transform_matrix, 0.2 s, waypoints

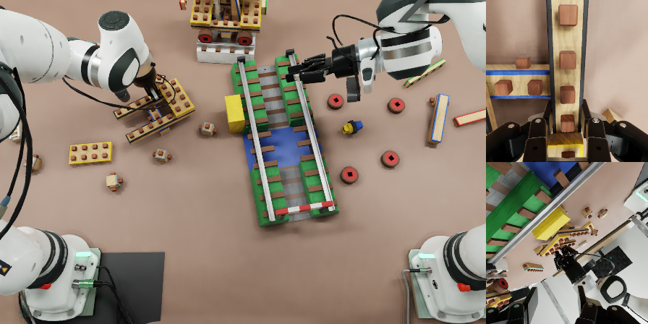R 466 -100 220, 0 93 -37, -81 21 54, 50. L 503 310 44, 3 -2 -100, 85 52 2, 32. Camera -93 19 1035, 35 1 -94, 0 -100 -1
right matrix: -0.584 -0.812 -0.001 0.466 -0.297 0.212 0.931 -0.100 -0.756 0.544 -0.365 0.220; gripper: 0.050
left matrix: -0.519 0.854 0.035 0.503 0.854 0.519 -0.021 0.310 -0.036 0.019 -0.999 0.044; gripper: 0.032

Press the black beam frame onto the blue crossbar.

right matrix: -0.580 -0.814 -0.001 0.466 -0.300 0.212 0.930 -0.101 -0.757 0.540 -0.368 0.220
left matrix: -0.519 0.855 -0.001 0.498 0.855 0.519 -0.003 0.313 -0.002 -0.002 -1.000 0.036; gripper: 0.000
